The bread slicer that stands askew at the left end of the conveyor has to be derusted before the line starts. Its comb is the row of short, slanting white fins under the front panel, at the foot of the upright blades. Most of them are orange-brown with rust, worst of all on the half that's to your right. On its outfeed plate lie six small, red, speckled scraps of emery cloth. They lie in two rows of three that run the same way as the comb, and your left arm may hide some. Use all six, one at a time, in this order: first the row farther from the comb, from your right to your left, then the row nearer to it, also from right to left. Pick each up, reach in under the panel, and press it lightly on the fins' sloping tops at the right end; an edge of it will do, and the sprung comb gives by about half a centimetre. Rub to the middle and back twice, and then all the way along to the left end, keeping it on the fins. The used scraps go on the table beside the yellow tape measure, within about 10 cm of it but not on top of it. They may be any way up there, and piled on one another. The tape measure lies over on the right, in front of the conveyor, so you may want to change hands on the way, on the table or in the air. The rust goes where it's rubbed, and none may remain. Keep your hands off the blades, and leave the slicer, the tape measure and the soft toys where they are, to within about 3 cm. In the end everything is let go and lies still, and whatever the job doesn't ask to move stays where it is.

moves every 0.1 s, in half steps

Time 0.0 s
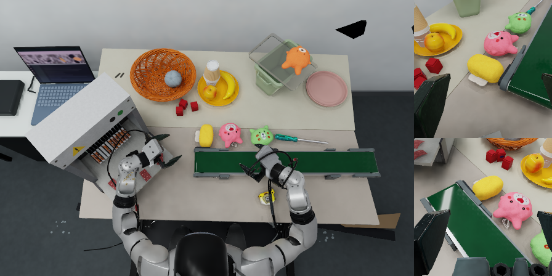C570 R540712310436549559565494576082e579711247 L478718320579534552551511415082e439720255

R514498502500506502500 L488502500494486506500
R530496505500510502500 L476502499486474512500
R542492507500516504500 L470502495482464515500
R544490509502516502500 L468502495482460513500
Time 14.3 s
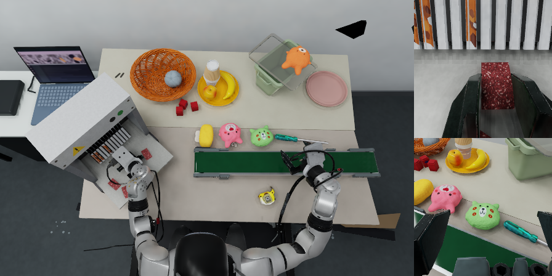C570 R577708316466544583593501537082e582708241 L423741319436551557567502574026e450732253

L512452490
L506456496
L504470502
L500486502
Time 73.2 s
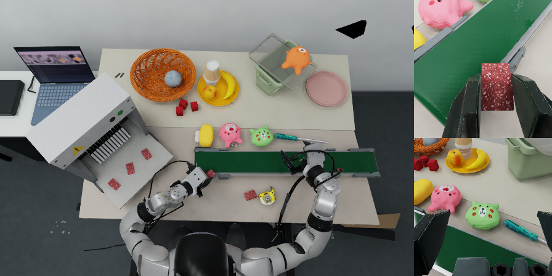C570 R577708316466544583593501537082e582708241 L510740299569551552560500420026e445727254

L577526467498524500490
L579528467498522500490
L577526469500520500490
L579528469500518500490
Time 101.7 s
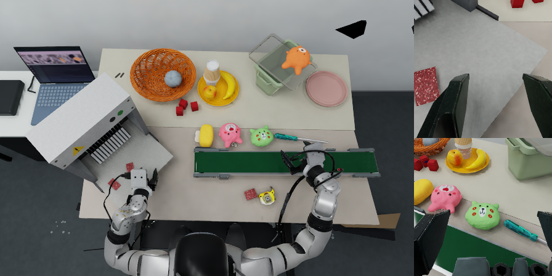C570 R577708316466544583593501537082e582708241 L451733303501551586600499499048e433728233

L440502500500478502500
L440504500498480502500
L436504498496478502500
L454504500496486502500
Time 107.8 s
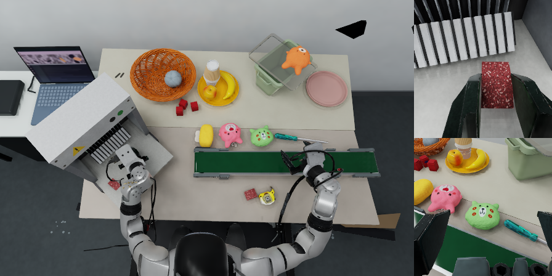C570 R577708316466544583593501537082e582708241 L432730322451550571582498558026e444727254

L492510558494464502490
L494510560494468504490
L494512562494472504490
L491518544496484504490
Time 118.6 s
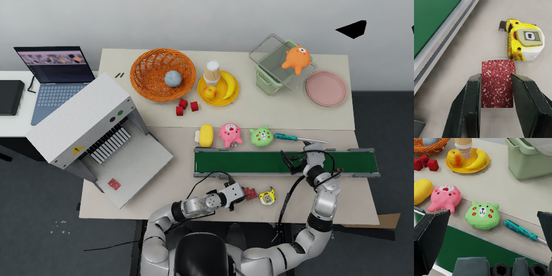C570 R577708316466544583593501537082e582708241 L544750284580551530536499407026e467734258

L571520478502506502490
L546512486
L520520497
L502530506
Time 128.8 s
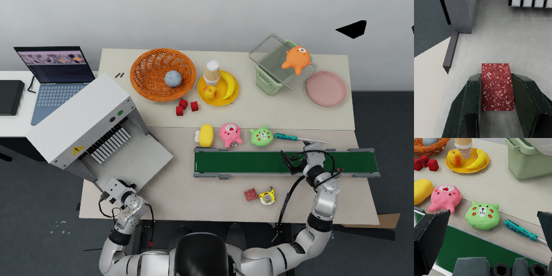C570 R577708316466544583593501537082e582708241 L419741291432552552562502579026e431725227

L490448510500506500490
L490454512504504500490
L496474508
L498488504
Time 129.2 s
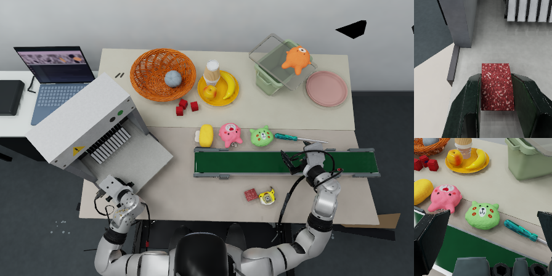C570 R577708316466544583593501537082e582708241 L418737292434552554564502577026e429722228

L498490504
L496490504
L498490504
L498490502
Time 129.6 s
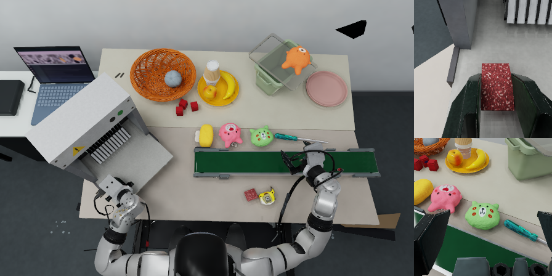C570 R577708316466544583593501537082e582708241 L418736292434552554564501577026e429722229

L498492502
L498496500
L500498500
hold
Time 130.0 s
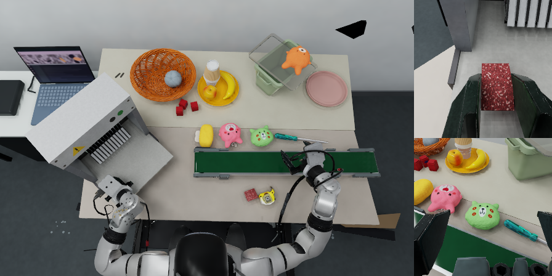C570 R577708316466544583593501537082e582708241 L417735293433551554563501577026e429722230

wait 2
L509494528500502502490
L518488555500504502490
L520490569
L520502565492502500490
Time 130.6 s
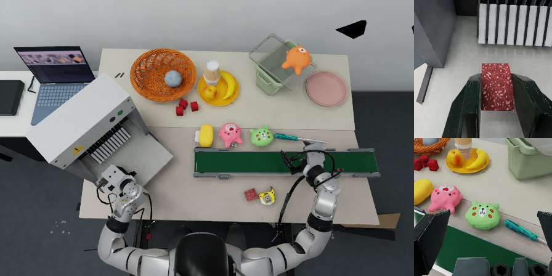C570 R577708316466544583593501537082e582708241 L421731303435549558566498576026e431722239

L520506567492502500490
L520506567492502502490
L520508569494502502490
L522508571494502502490
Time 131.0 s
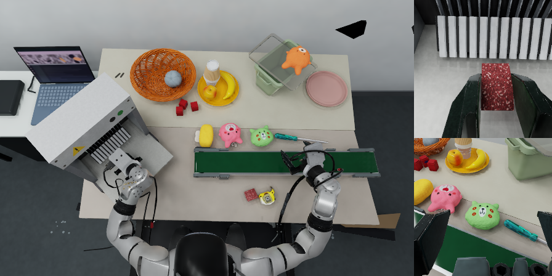C570 R577708316466544583593501537082e582708241 L425731316436551558567499575026e437721251

L522508573
L522508573496502504490
L520508573
L520506575
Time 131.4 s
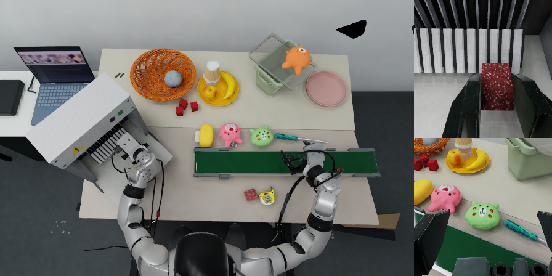C570 R577708316466544583593501537082e582708241 L430731330437551558568500574026e444718261

L508510554
L493518528
L491516516
L499508518
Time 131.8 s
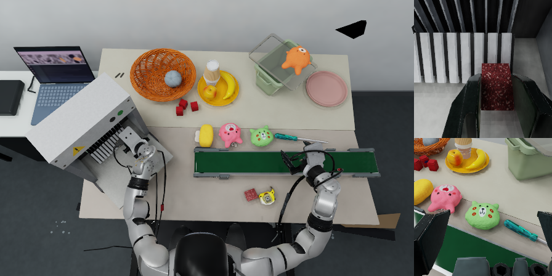C570 R577708316466544583593501537082e582708241 L428735334435551556566502575026e448716265

L498500508
L494496496
L479494477
L465494459
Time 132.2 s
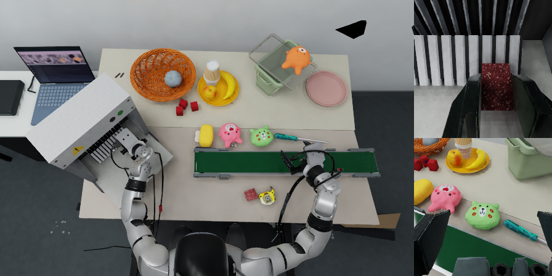C570 R577708316466544583593501537082e582708241 L425735332436550558567501574026e445717263

L458494449
L458496447
L471496459
L481496473
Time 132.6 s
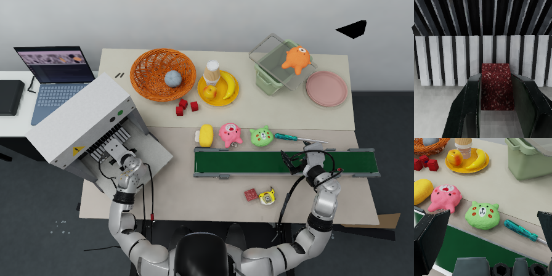C570 R577708316466544583593501537082e582708241 L417735323435550557567502574026e438718255

L502496498
L514498514
L535500535
L546500549
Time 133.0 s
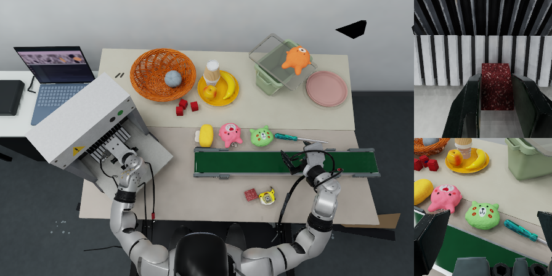C570 R577708316466544583593501537082e582708241 L420735326436551558567501574026e440718257

L552502554
L548502554
L537502543
L527502531
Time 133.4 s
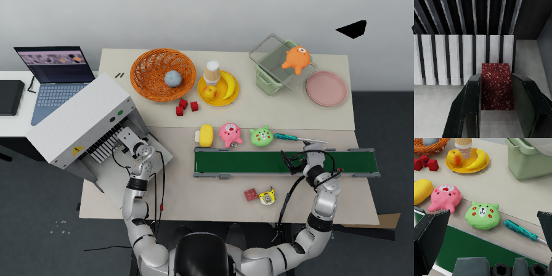C570 R577708316466544583593501537082e582708241 L428735335436551557567501574026e447716265

L506500510
L496498494
L477494473
L463494455
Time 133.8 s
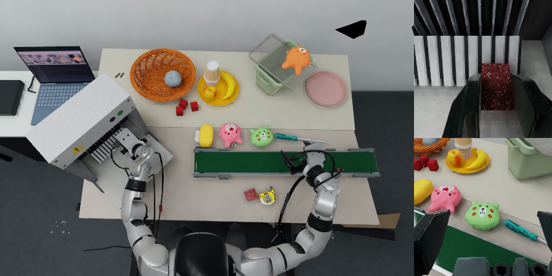C570 R577708316466544583593501537082e582708241 L425735332436550558567501574026e445717263

L458496447
L458496447
L471496461
L479496473
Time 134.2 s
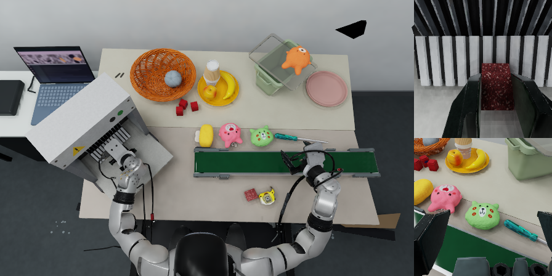C570 R577708316466544583593501537082e582708241 L417735323435550557567502574026e438718255

L502496498
L514498514
L535500535
L548502548
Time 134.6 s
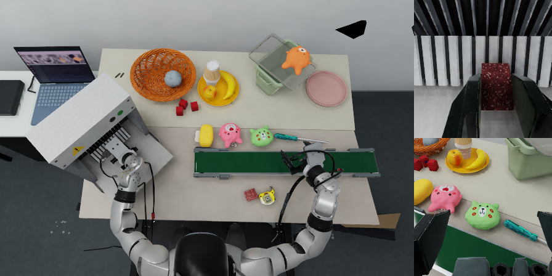C570 R577708316466544583593501537082e582708241 L420735326436551558567501574026e440718257

L552502554
L548502554
L537502543
L527502531
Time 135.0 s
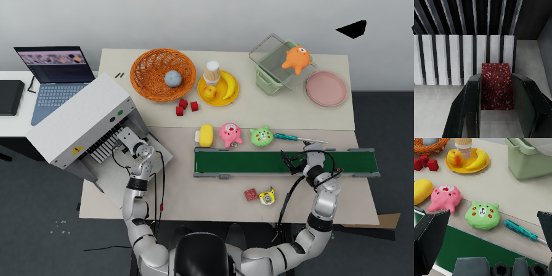C570 R577708316466544583593501537082e582708241 L428735335436551557567501574026e447716265

L506500508
L494498492
L475494471
L460496453
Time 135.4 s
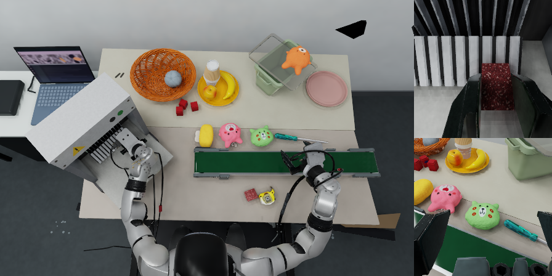C570 R577708316466544583593501537082e582708241 L425735332436550558568501574026e445717263

L456496445
L454496443
L454498443e460514445
L454496443e464510443
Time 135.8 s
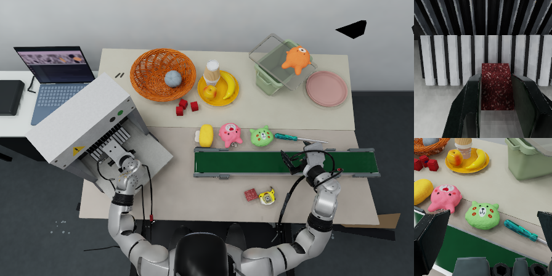C570 R577708316466544583593501537082e582708241 L415735322436550558568502574026e436719253

L454494445
L452494446
L465496459
L473494471
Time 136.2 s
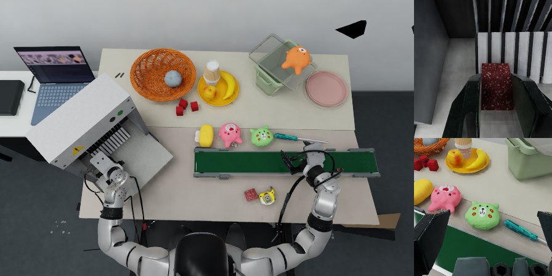C570 R577708316466544583593501537082e582708241 L407736312435551557567503574026e431719243

L491490484
L504486492
L512474492
L514462490
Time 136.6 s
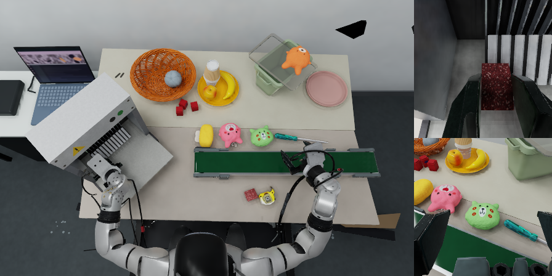C570 R577708316466544583593501537082e582708241 L407733310435551557567502574026e430718241

L524454487
L532454487
L526468493e504504508
L514482498e504508506
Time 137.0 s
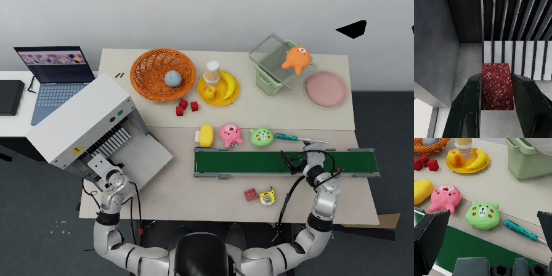C570 R577708316466544583593501537082e582708241 L411727308436551557568502574026e429716241

L504494500
L500492500
L500496502
hold
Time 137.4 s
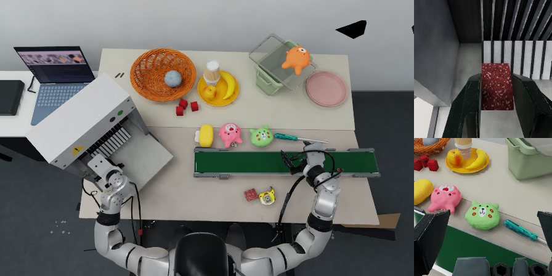C570 R577708316466544583593501537082e582708241 L411726308436551558568501574026e430717242

hold
hold
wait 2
L528500507500518498490
L554502514500534498490
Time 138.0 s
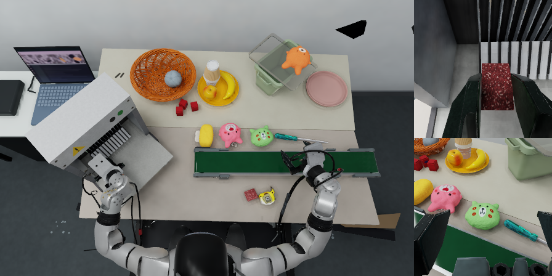C570 R577708316466544583593501537082e582708241 L413726308439551561571501570025e430717242

L577504517500546500490
L581504515500548500490
L582504513500548500490
L582504511498548500490e506512500
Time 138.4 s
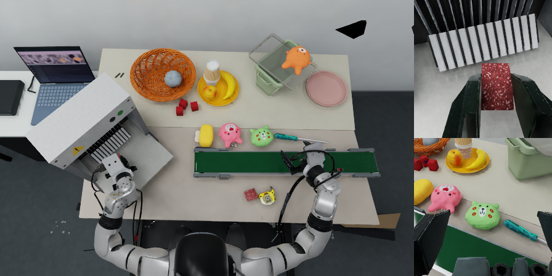C570 R577708316466544583593501537082e582708241 L427726311458550576588501548025e429718240

L584506509498548500490e508516502
L586508507498548500490
L586506503500548500490
L588510503500548500490
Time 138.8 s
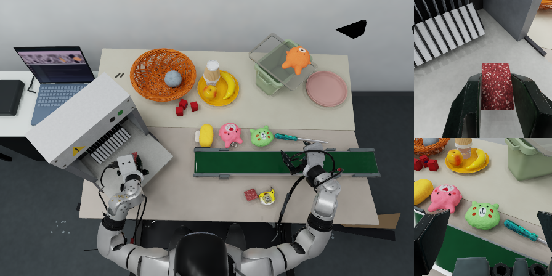C570 R577708316466544583593501537082e582708241 L441727313482551584598500521025e430719241

L588514501500548500490
L588516499498548502490
L588514499498546502490
L590514499498544500490
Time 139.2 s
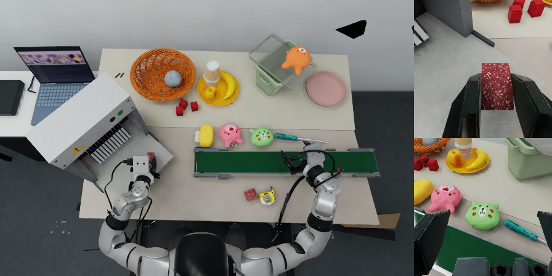C570 R577708316466544583593501537082e582708241 L456728313506550586600500493025e431720243

L590518495498544500490
L588518493498542500490
L588520487498542502490e519516519
L588522485498542502490
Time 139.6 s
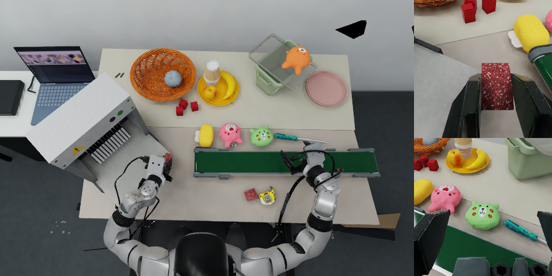C570 R577708316466544583593501537082e582708241 L472731313528550582595499468025e434722246

L583524479498542502490
L581522475498540502490
L583524471498540500490
L583524469498540500490
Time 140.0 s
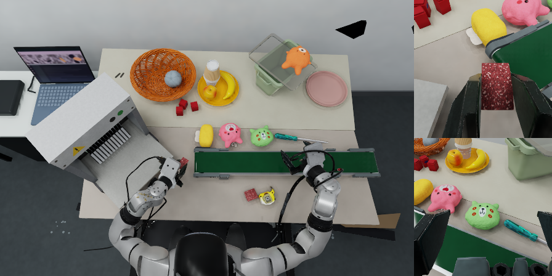C570 R577708316466544583593501537082e582708241 L486734309547551572584500446025e437724249

L581526467500538500490
L581524465500536500490
L583524463500536500490
L581522463500534500490
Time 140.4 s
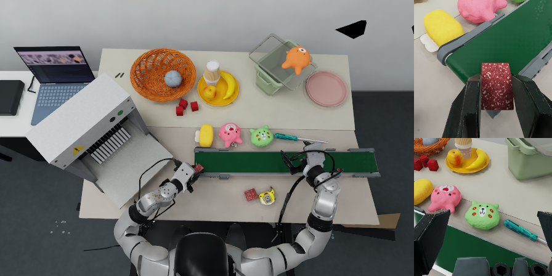C570 R577708316466544583593501537082e582708241 L499738304561551561571500429025e440726251

L581522461500532500490
L581524461500530500490
L581524461498528500490
L579524463498526500490
